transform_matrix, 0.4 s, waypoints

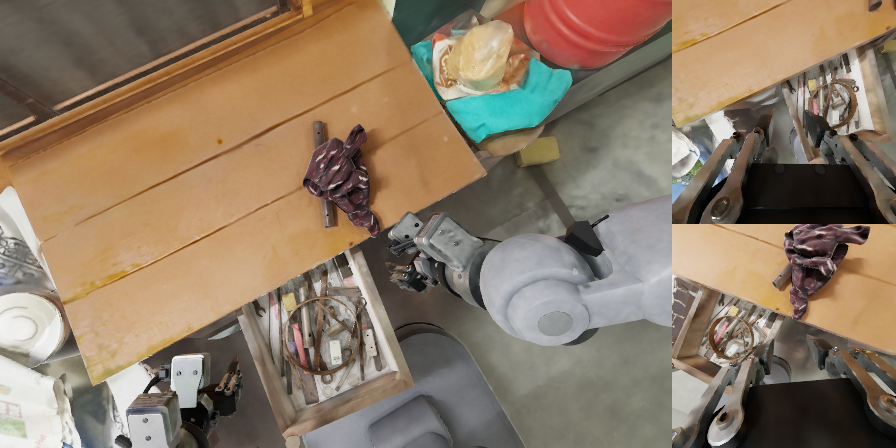R 363 -131 105, 31 15 -94, 44 -90 0, 50. L 350 199 101, 32 -16 -93, -45 -89 0, 42. Camera 358 -12 751, 15 -8 -99, -49 -87 0
right matrix: 0.845 0.439 0.306 0.363 0.413 -0.898 0.151 -0.131 0.341 -0.001 -0.940 0.105; gripper: 0.050
left matrix: 0.834 -0.447 0.322 0.350 -0.419 -0.894 -0.158 0.199 0.359 -0.003 -0.933 0.101; gripper: 0.042

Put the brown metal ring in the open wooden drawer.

right matrix: 0.844 0.439 0.307 0.363 0.412 -0.898 0.151 -0.132 0.342 -0.001 -0.940 0.105
left matrix: 0.847 -0.431 0.309 0.361 -0.407 -0.902 -0.144 0.220 0.341 -0.004 -0.940 0.109; gripper: 0.050
